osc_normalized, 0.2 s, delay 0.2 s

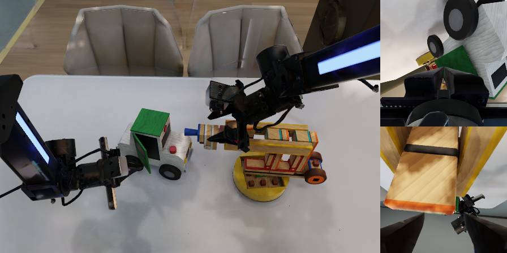R 401 -70 217, 19 70 -69, -98 17 -10, 56. L 395 114 92, 29 -89 -35, 88 10 46, 0. Camera 5 27 702, 64 -7 -76, -11 -99 0

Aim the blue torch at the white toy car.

[-0.008, -0.012, 0.006, -0.006, 0.003, 0.002, -0.31, 0.000, 0.000, 0.000, 0.000, 0.000, 0.000, 1.00]
